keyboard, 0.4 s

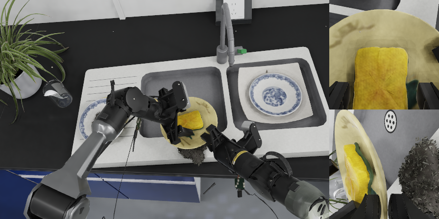R 8 704 292, -54 52 66, 35 85 -39, 5. L -51 684 348, 55 82 13, 19 3 -98, 56. Camera 855, -14 86 49, 99 16 0

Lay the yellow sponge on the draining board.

R> x5 L> d2 f17 w1 j1 x1
